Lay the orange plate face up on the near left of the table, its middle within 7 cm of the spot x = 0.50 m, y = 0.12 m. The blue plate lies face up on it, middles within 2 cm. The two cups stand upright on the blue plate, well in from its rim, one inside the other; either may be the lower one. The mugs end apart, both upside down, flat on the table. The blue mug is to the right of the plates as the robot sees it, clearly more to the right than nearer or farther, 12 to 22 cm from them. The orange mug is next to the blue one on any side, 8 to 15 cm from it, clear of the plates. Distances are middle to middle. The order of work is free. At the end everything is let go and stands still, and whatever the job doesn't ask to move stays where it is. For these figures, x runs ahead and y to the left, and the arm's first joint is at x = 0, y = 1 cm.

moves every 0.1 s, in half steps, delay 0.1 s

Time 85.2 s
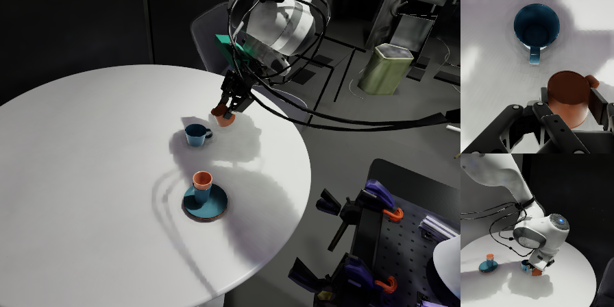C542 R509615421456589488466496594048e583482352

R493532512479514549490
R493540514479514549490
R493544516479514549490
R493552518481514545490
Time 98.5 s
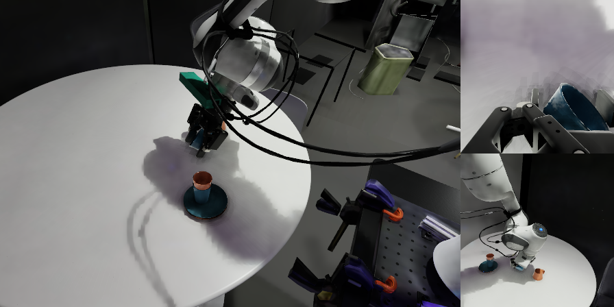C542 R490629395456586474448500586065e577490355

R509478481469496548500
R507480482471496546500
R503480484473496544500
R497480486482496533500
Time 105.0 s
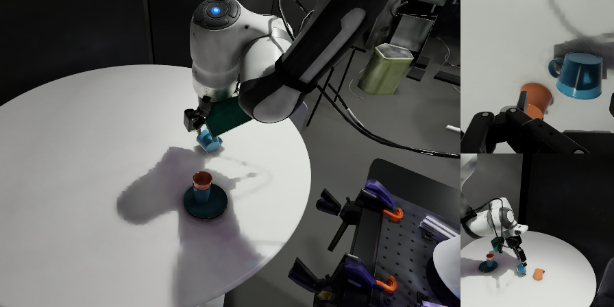C542 R503614401502592539414522453088e576477332

R476496493504496504500
R480496495504496504500
R486498497
R492500502
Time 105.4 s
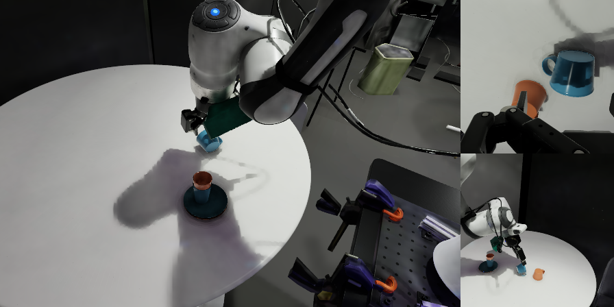C542 R501613400499591541415521452088e576477331

R498502504
R498502504
R498502504
hold
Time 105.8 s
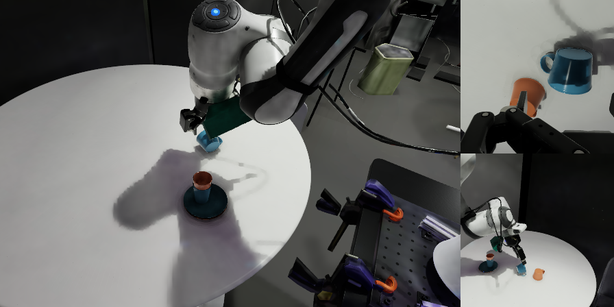C542 R501613400499591541415520452088e575477331

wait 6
R500526498500502500484
R504548492500504500484
R507566490500506500487
R505574490
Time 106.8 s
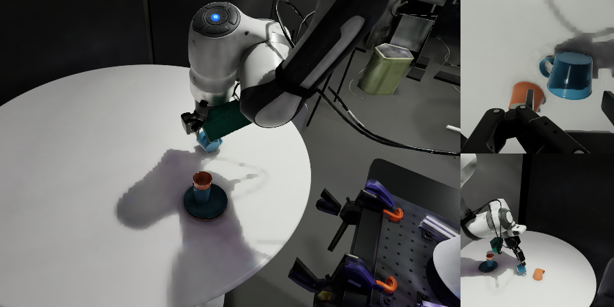C542 R501616400499591541414520452073e574478331

R502562494
R498546496
R496524500
R496508502
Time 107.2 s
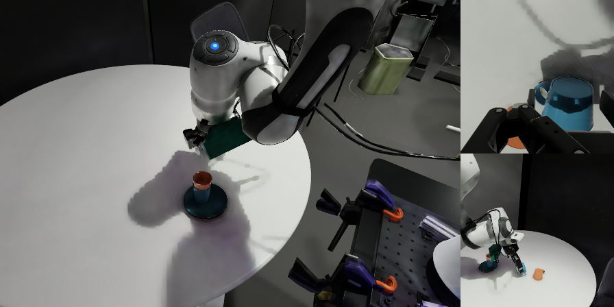C542 R502626398500592540414520454071e569483331

R496498504
R498496502
R498496500500500500470
R500498498500500500470
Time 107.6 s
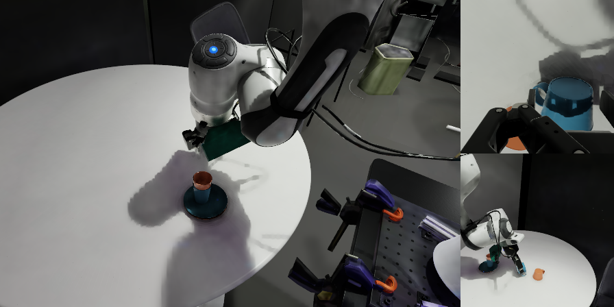C542 R502626399500591541414520454070e569484331

R500500498500500500473
R502500498500500500483
R502490498500504500491
R502482500500506500491
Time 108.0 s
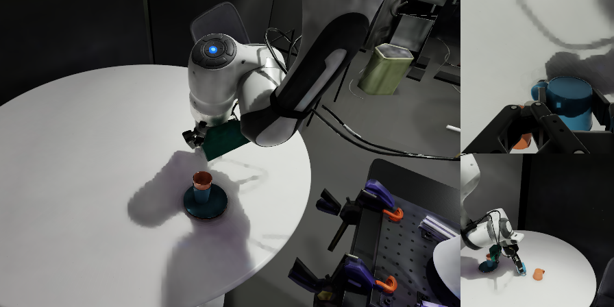C542 R501626399499591541414520454051e568484331

R502478500500520500491
R504478500500532498490
R506480496498546498490
R504484492498554496490
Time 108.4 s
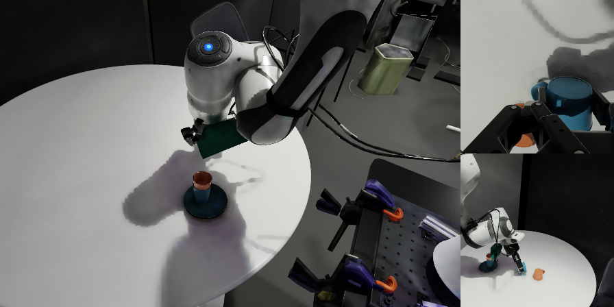C542 R501625400502591542410520462051e568484330

R503488490496558498490
R501494488496558498490
R501502490496558498490
R501508490496560496490
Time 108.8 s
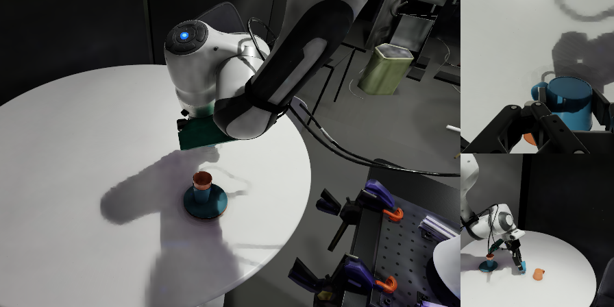C542 R502622400513591540403519488051e567484329

R499510490496560496490
R497510490496560498490
R495510490494558498490
R495510490494558498490
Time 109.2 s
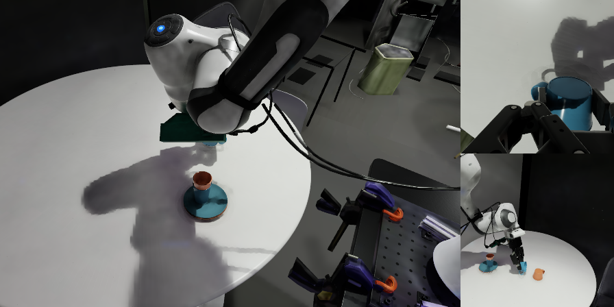C542 R502622400524591535403519517051e565488329

R495510490494560498490
R495510490494560498490
R496514492494554498490
R496516494492546498490
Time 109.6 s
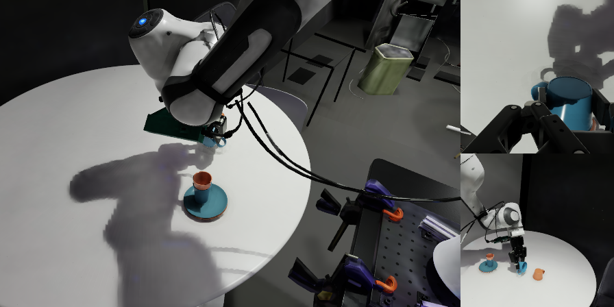C542 R502622399532591527412518544051e562492329

R498522496492532498490
R498524494492520498490
R500522492492512498490
R501516490492508498490
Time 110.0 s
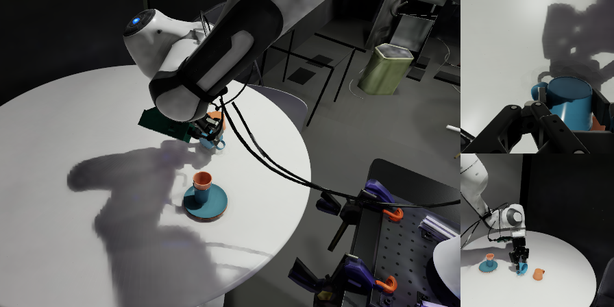C542 R501624400536591523419518556051e560496331

R501508488492506500490
R501504488490506499490
R501502488490506499490
R501502488490506499522
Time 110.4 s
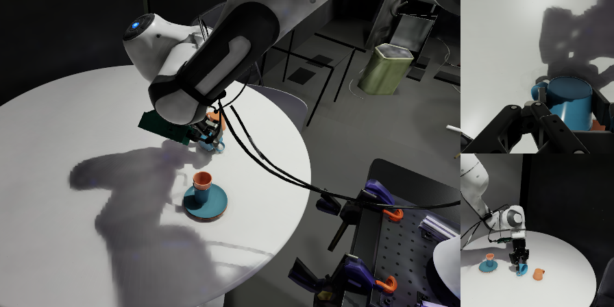C542 R501625399536590522420518557051e559497331

R501502490492504500522
R500500494502498494522
R500498496513494491513
R500496500527490486500
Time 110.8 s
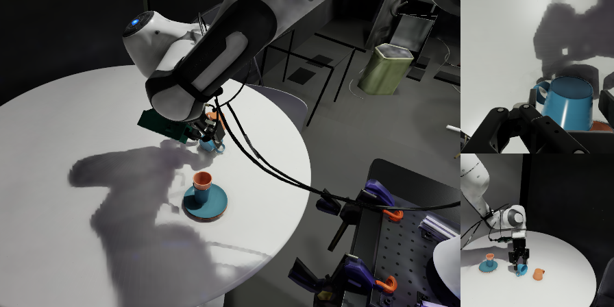C542 R501625399537591520421520559071e559497331

R502492504539488482500
R502492506545488481500
R502492508547488479500
R503494510545490481500
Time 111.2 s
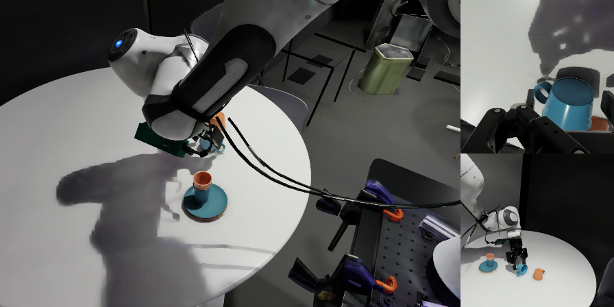C542 R501625398543584534420518557073e557500326

R501494516543492483500
R501492518533494488500
R499490518522496493500
R497488518514496497500
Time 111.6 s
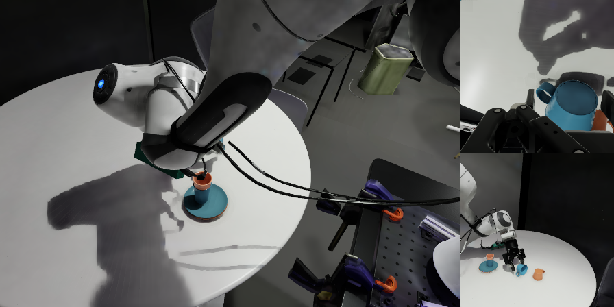C542 R502626397548574548420515557073e553504319

R499486518510496499500
R499484516510496499500
R499486512508496498500
R500490508508498500500
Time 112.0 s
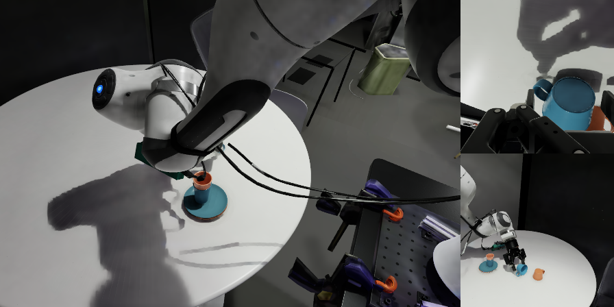C542 R502625399548572550419514557073e553505318

R500494502
hold
R504502498
R506504498
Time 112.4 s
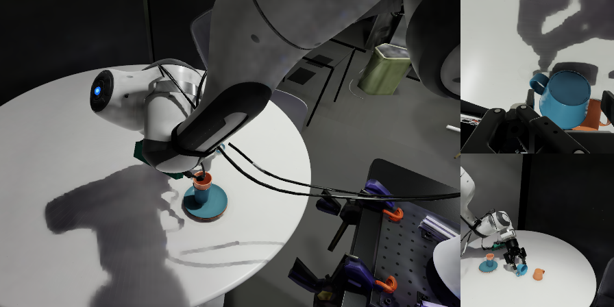C542 R501624399547570553419512557073e553505317

R506504500
hold
hold
hold
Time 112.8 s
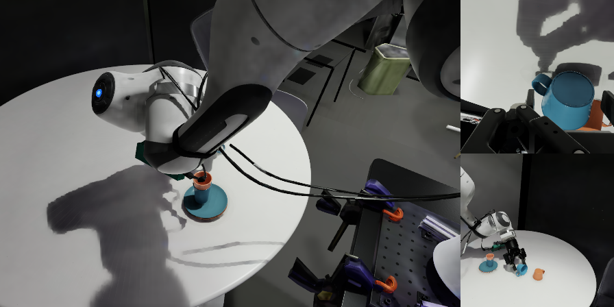C542 R502624399548570553419512557073e553505317

hold
hold
R496500500498498500468
R498500498498498500468
R498500498498500500471
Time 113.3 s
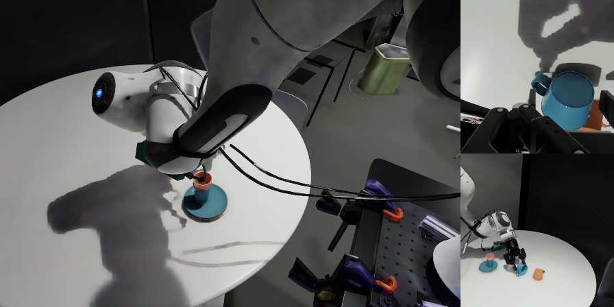C542 R502625399548570553419512557065e553505317

R498500498498500500482
R500500498498500500491
R500500498498500500492
R500484498490502507492
R502468498481506515492
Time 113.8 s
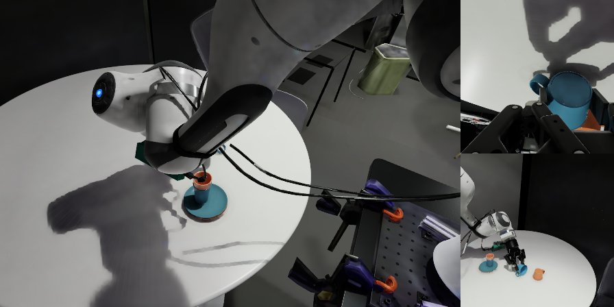C542 R501625399547570553419512557050e553505317

R506464496471512522490
R514464493460518530490
R519472489456522533490
R519480485454522535490
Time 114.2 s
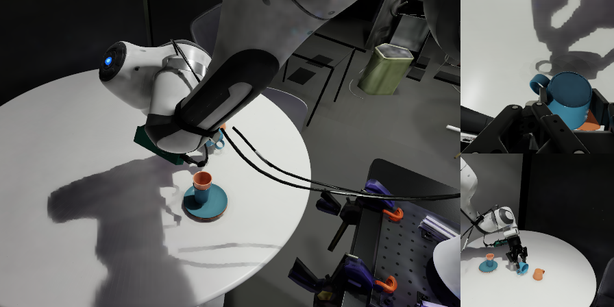C542 R501621401542580543421510560050e556499321

R519486481456522535490
R517490477458520537490
R516492475460520538490
R516490475462520538490
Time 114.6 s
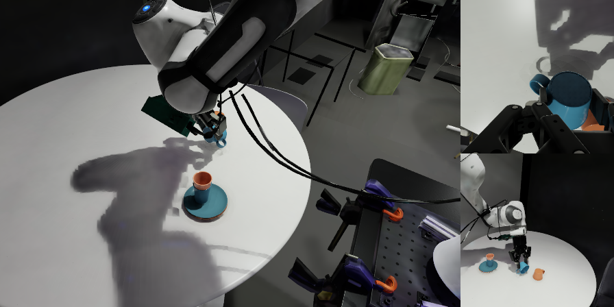C542 R503619401531593522426508567050e563490330

R515490477461520540490
R515490479463520540490
R517490481463520542490
R517490481465520542490
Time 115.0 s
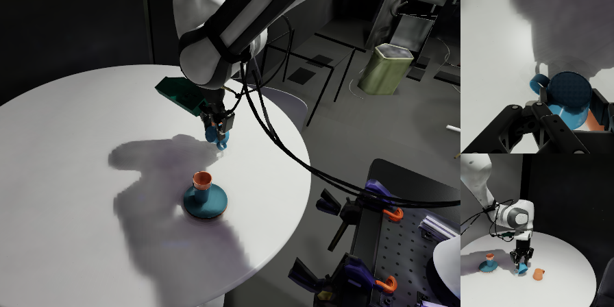C542 R505619400513599503432507573049e571484337

R517490483467520542490
R515490483469520542490
R515490483469518542490
R515492485471518542490
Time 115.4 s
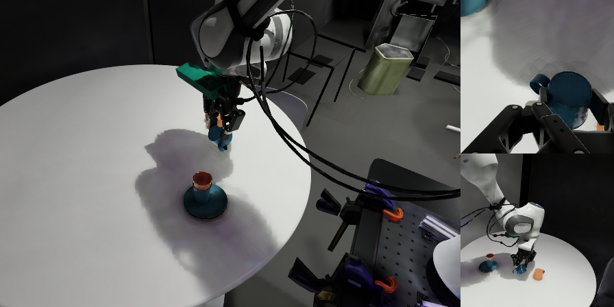C542 R507619400492599487438505579049e578480344

R515492487471518544490
R515494489473520544490
R513494489475520545490
R513494491475518545490
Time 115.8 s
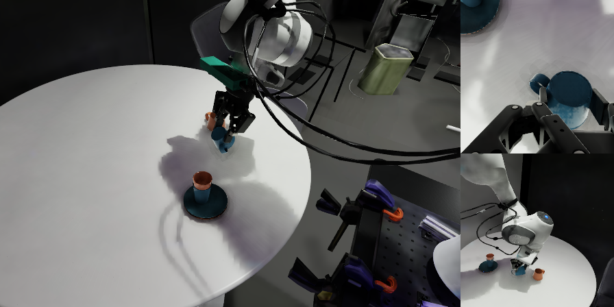C542 R509619399469592475445504583049e586479351

R511494491477518545490
R510494493477518547490
R509498491477518547490
R507500490477518549490
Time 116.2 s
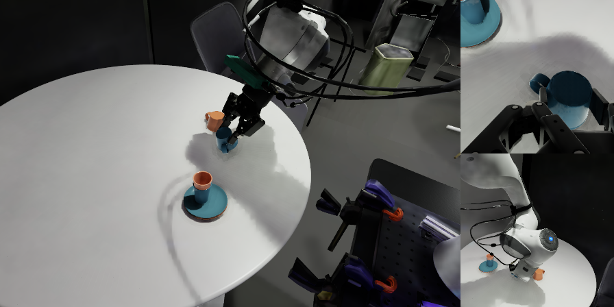C542 R511619398448580470452501588049e593479358

R502508494479514545490
R498512496481512541490
R492512498484508531490
R488514497489506523490
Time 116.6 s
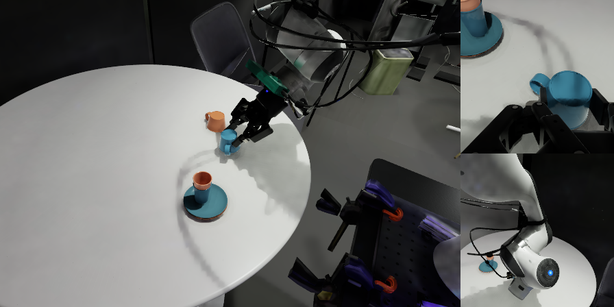C542 R514620397431565468458500591049e599481364

R484514499491504519490
R480514503491504517490
R480512505491504515490
R481510509493504514490
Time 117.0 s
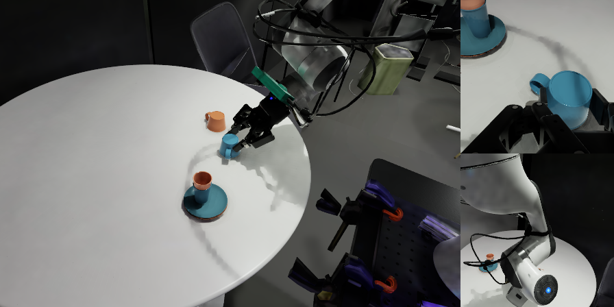C542 R514623396427560467458500591049e601484368

R481504511493504512490
R483500511495504510490
R483498511495504510490
R483498509496504508490
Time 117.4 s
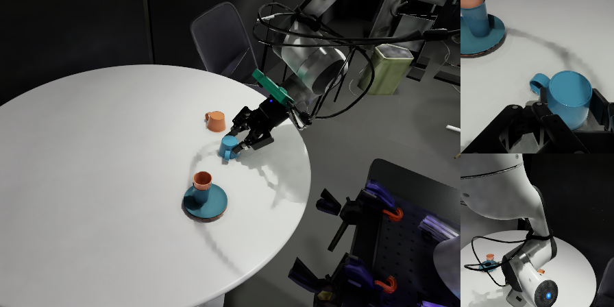C542 R514624396426558466458500591049e601486369

R488500507496504506490
R492502505496502504490
R496502502
hold
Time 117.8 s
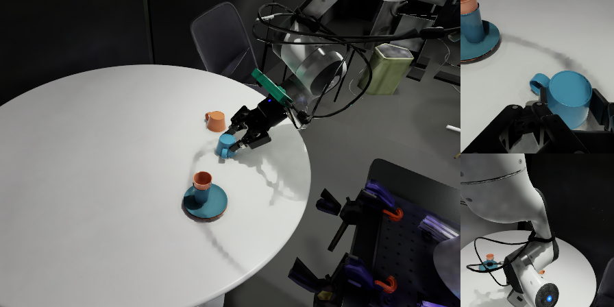C542 R512624397424555466460500592049e601487371

hold
hold
hold
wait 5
R502498500500500500522
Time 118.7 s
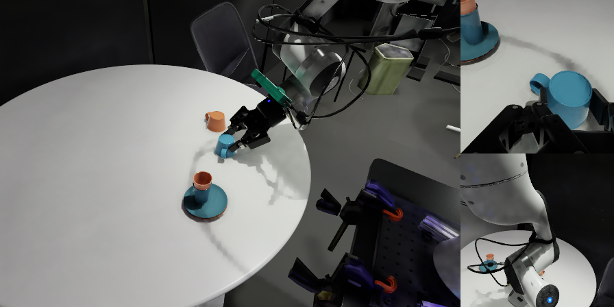C542 R512624397423555466460501592049e601488371

R502498500500500500522
R502482500502500498521
R502464500502500496512
R504434498507500484520
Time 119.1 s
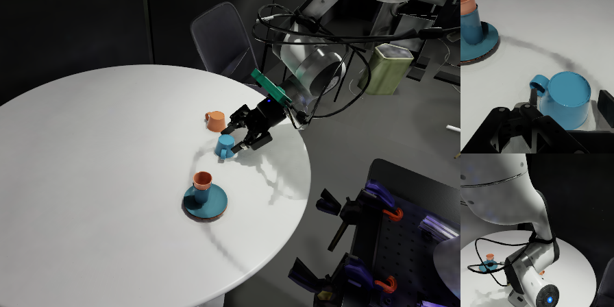C542 R512623398423555466460500592069e601487370

R508408495512500473517
R517390485515500459514
R521380479519500451500
R528380476521502447500
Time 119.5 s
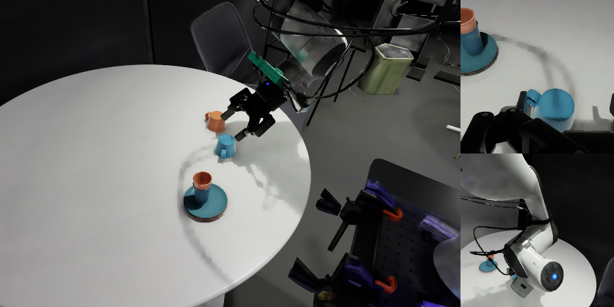C542 R511612399429563468459500591088e602479362

R536384476523504447500
R539402480521504453500
R539416484519504459500
R533448490514506473500
